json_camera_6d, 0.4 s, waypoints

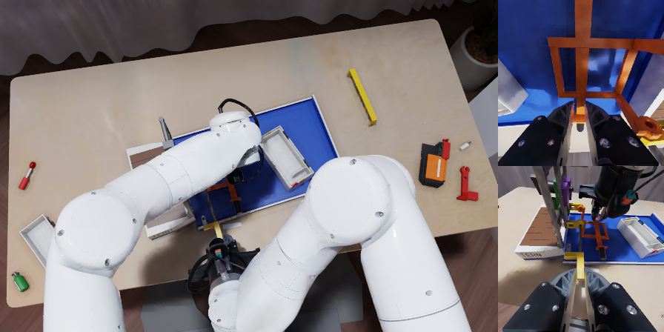R -60 162 904, -21 -41 89, 95 -30 8, 12. L -70 -40 1020, -17 3 98, -95 27 -17, 14. Camera 999, 0 -32 -95
{"right": {"position": [-0.060, 0.162, 0.904], "rotation": [-0.232, -0.859, -0.456, 0.950, -0.300, 0.082], "gripper": 0.012}, "left": {"position": [-0.070, -0.040, 1.020], "rotation": [0.275, 0.961, 0.014, -0.946, 0.273, -0.173], "gripper": 0.014}}

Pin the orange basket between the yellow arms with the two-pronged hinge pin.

{"right": {"position": [-0.069, 0.136, 0.913], "rotation": [-0.229, -0.861, -0.455, 0.951, -0.297, 0.083], "gripper": 0.000}, "left": {"position": [-0.070, -0.040, 1.020], "rotation": [0.275, 0.961, 0.012, -0.946, 0.272, -0.175], "gripper": 0.000}}
